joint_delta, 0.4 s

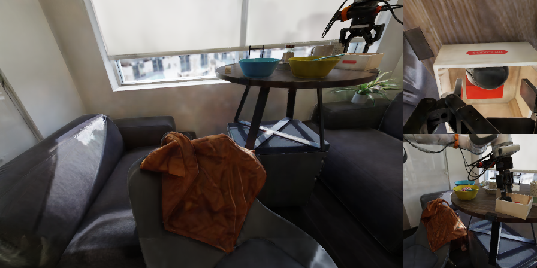R joints 1 41 -58 -75 26 107 43, 550 -481 73, -3 -19 -98, 100 -9 -2, 69. Camera 191 530 144, 77 -42 -49, -50 -86 -5

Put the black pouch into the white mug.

R516498497456503548498499
